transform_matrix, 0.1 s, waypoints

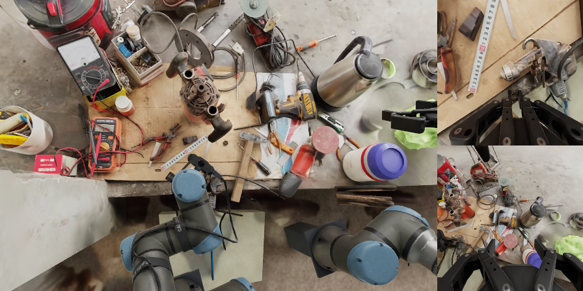R 377 -332 419, 46 -1 -89, 1 -100 2, 88. L 351 169 14, 1 0 -100, -77 -64 -1, 17. Camera 337 185 908, 13 -19 -97, -28 -95 14
right matrix: 0.889 0.014 0.459 0.377 0.021 -1.000 -0.012 -0.332 0.458 0.021 -0.889 0.419; gripper: 0.088
left matrix: 0.638 -0.770 0.010 0.351 -0.770 -0.638 -0.003 0.169 0.008 -0.006 -1.000 0.014; gripper: 0.017

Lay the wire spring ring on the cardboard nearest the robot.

left matrix: 0.640 -0.769 0.002 0.352 -0.769 -0.640 -0.002 0.169 0.003 0.000 -1.000 0.015; gripper: 0.000
